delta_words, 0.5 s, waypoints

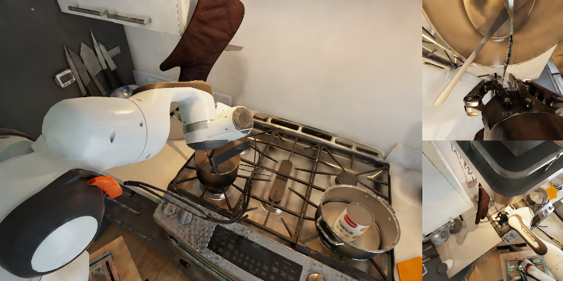R -52 615 642, -38 73 57, -83 0 -55, 39. Camera 788, 0 70 71, 100 1 0

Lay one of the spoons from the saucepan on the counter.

R left 6 down 10 away 2 tipaway 0 close 1
